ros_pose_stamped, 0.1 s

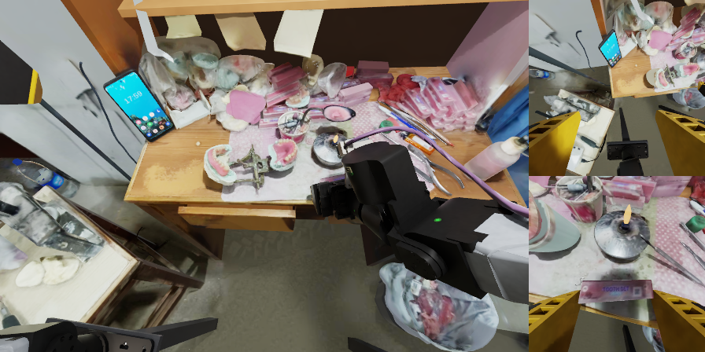R 333 -94 190, 66 17 -73, 30 -95 4, 83. L 279 347 454, 46 -2 -89, -4 -100 0, 93. Camera 108 12 612, 48 11 -87, 12 -99 -6
right_pose: {position: {x: 0.3332, y: -0.0935, z: 0.1899}, orientation: {x: -0.917, y: -0.148, z: -0.368, w: 0.036}}
right_gripper: {position: 0.0827}
left_pose: {position: {x: 0.2786, y: 0.3466, z: 0.4538}, orientation: {x: 0.971, y: -0.019, z: 0.236, w: 0.006}}
left_gripper: {position: 0.0930}

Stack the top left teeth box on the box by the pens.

right_pose: {position: {x: 0.3329, y: -0.0935, z: 0.1896}, orientation: {x: -0.917, y: -0.148, z: -0.368, w: 0.036}}
right_gripper: {position: 0.0930}
left_pose: {position: {x: 0.2785, y: 0.3465, z: 0.4540}, orientation: {x: 0.971, y: -0.019, z: 0.237, w: 0.006}}
